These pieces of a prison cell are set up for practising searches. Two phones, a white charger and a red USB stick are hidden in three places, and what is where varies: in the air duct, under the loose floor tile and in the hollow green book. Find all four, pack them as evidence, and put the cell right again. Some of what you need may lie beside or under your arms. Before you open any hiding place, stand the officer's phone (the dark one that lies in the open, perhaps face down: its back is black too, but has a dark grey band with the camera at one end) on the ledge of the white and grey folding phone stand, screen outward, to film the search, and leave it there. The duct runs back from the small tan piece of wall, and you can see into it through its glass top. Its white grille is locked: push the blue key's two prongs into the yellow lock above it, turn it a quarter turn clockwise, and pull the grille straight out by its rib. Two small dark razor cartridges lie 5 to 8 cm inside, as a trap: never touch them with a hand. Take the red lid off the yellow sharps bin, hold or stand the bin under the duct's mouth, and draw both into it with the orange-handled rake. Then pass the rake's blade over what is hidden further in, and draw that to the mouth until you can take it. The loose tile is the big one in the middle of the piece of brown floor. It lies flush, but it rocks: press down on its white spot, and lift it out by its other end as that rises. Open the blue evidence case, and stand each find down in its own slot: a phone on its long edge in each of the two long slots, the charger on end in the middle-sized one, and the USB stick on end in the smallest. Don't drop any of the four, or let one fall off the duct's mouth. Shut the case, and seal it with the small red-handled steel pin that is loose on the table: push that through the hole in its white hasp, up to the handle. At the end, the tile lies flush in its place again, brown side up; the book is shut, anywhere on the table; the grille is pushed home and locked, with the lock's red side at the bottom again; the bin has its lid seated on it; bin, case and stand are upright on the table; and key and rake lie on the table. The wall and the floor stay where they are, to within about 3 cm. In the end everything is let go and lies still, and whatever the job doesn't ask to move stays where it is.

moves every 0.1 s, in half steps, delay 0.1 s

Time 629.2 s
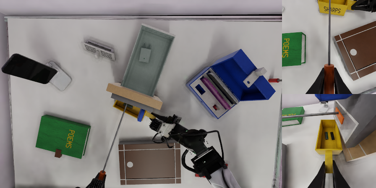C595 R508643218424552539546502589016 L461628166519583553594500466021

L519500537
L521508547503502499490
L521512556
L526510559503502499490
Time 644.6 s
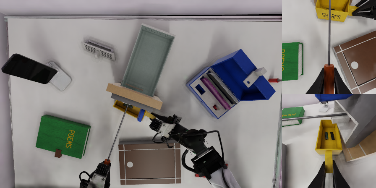C595 R508643218424552539546502589016 L465629177519584551594500465021

L503490511508500497490
L503488511508498497490
L501488512505496498490
L501488512505496498490
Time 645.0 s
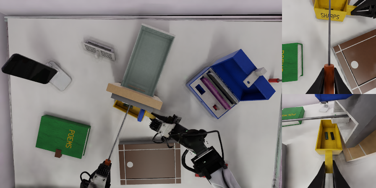C595 R508643218424552539546502589016 L465629176520584551593500463021

L501490512505496498490
L501484512505496498490
L503480511504496497490
L503476511
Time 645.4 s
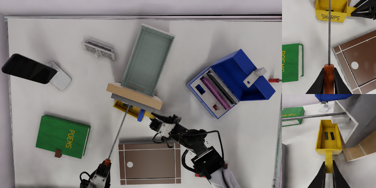C595 R508643218424552539546502589016 L465629177520583552593501464021

L504474509
L504476509
L501482507
L501484507
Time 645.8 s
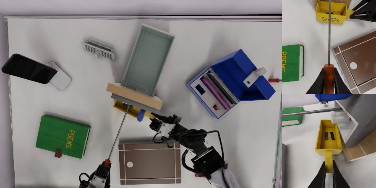C595 R508643218424552539546502589016 L466627177520583553593501464021

L501484507
L501484507
L501484507
L503486508
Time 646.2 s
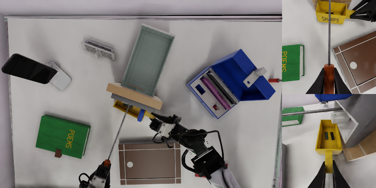C595 R508643218424552539546502589016 L465627177519583552593501464021

L503488506
L506492505
L506492505
L506494505
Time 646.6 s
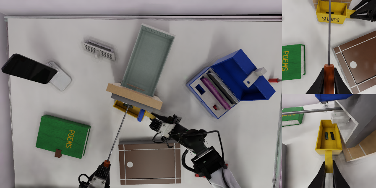C595 R508643218424552539546502589016 L465626177519583552593501464021

L506494505
L506494505
L506494505
L506494505
L506494505
L506494505
L506494505
L506494505
L504492497
L499492488
L497490480
L490492472
L483498464
L478506455
L474514450501500507490
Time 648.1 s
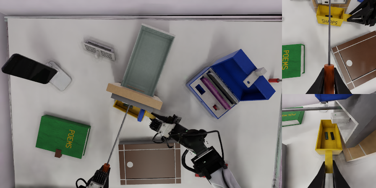C595 R508643218424552539546502589016 L466623174523582553593497464021

L469518450500500509490
L467522451501498512490
L462526451500498513490
L459528449499498515490
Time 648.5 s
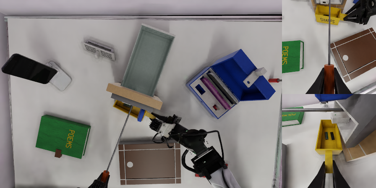C595 R508643218424552539546502589016 L466621169526580554593495464021

L456530450499498515490
L453528448498498517490
L450528449498496517490
L450528454497496519490
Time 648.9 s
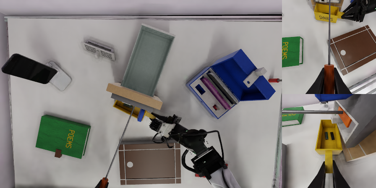C595 R508643218424552539546502589016 L465619163528579554593493463021

L447532459496496521490
L441548458492496528490
L442550461493498530490
L441548462494498529490
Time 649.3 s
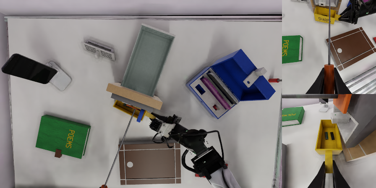C595 R508643218424552539546502589016 L465617159530578555593490464021

L442546465494498529490
L441546467494498529490
L442548472496498529490
L444548478496498529490
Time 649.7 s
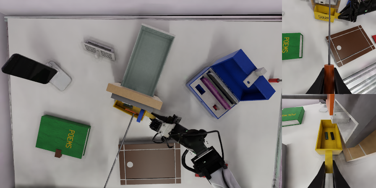C595 R508643218424552539546502589016 L464616156531578554592489463021

L446550483496498529490
L447550486496498529490
L448550487496498529490
L448550487496498529490
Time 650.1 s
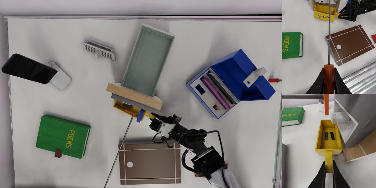C595 R508643218424552539546502589016 L463616156530578555593490464021

L451548486497498528490
L460540486494500524490
L472528488495502518490
L483516493496502512490
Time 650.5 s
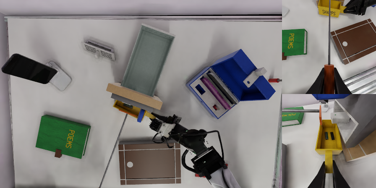C595 R508643218424552539546502589016 L458620155522581555594498465021

L491512495496502507490
L496508498
L501504498
hold
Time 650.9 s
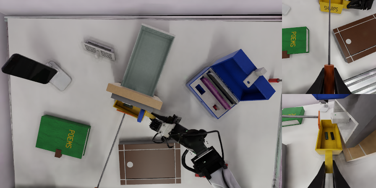C595 R508643218424552539546502589016 L457622154520582554594501465021

hold
hold
hold
hold
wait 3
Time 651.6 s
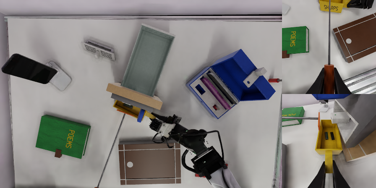C595 R508643218424552539546502589016 L457622154520582553594500465021

hold
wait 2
L497480492501498498490
L494462481503496499490
L491446495507474499490
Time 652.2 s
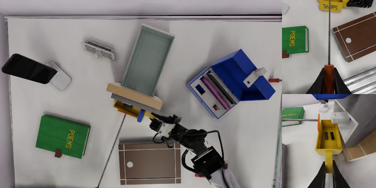C595 R508643218424552539546502589016 L456622153519583552593502464021

L494430512514454494490
L490460533520440492490
L480502539522436498490
L474548532520448501490
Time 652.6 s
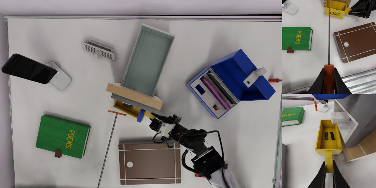C595 R508643218424552539546502589016 L458617154511581558598500482021

L480564526518458500490
L485576519515470497490
L493580517514478494490
L503582515514484489490
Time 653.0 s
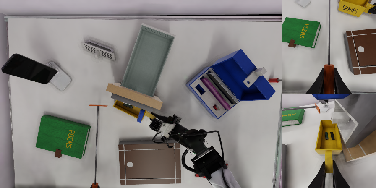C595 R508643218424552539546502589016 L454630156498579561600505497021

L508584515514488489490
L511576514514492489490
L513566514513494489490
L513546514513494489490
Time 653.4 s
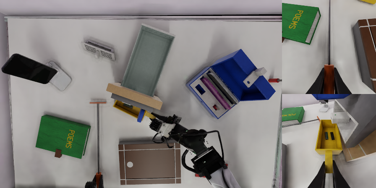C595 R508643218424552539546502589016 L454644157496578562600506500021

L512532511511494488490
L506520505506496492490
L499512502505496496490
L496508498
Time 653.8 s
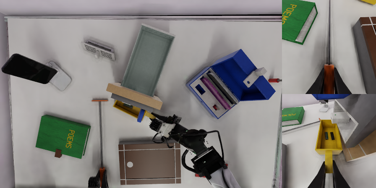C595 R508643218424552539546502589016 L456647158499576565600501501021

L494506499
L492506498
L490504497
L490504497
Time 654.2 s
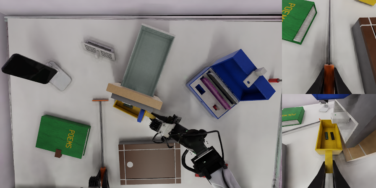C595 R508643218424552539546502589016 L456647158499576565600500502021

L490504497
L490504497
L492504498
L494504499
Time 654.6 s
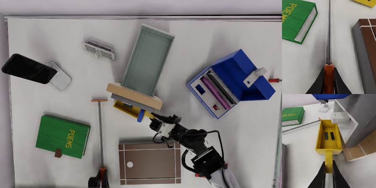C595 R508643218424552539546502589016 L456647158499575566600499502021

L494504499
L494504499
R491494477 L494504499498500504514
R483490455 L494504499498500504514
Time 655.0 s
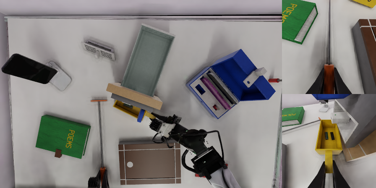C595 R508643218424552539546502589016 L456647158499575566600499503021

R478468439 L496504498499500502512
R472440432
R484404417501502503490 L502478492
R507382409499506502490 L503456486
